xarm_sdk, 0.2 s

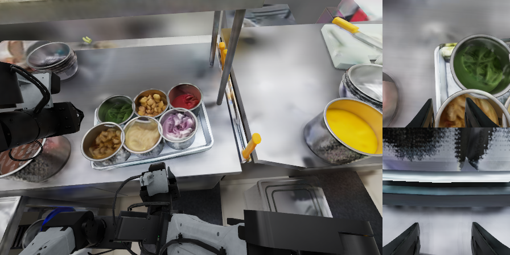R 166 108 32, 86 20 -48, 23 -97 1, 51. L 267 314 208, 64 13 -76, 21 -98 0, 32. Camera 56 0 551, 47 2 -88, 2 -100 -1
right.set_servo_cartesian([166.0, 107.6, 31.5, 179.1, -61.6, 14.2])
right.set_gripper_position(441)
left.set_servo_cartesian([267.2, 313.9, 208.4, 180.0, -40.8, 11.9])
left.set_gripper_position(277)

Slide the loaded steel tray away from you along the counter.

right.set_servo_cartesian([184.0, 113.4, 31.7, 179.1, -61.7, 14.4])
right.set_gripper_position(779)
left.set_servo_cartesian([267.2, 313.9, 208.2, 180.0, -40.8, 11.9])
left.set_gripper_position(278)
